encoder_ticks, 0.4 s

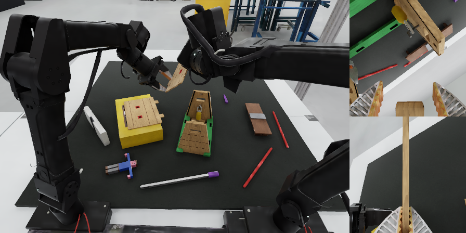R joints 52 78 67 -13 37 50, 336 -36 330, 93 18 -33, -3 -84 -55, 4. L joints -19 106 92 -48 38 -85, 382 42 212, 12 -70 -70, 79 -36 50, 39. Camera -208 -4 563, 76 3 -65, 4 -100 0
2637,2934,2806,1903,2466,2622,4,1827,3258,3095,1499,2486,1085,39

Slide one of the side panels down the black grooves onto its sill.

2637,2934,2806,1903,2466,2622,0,1833,3251,3099,1485,2488,1091,40
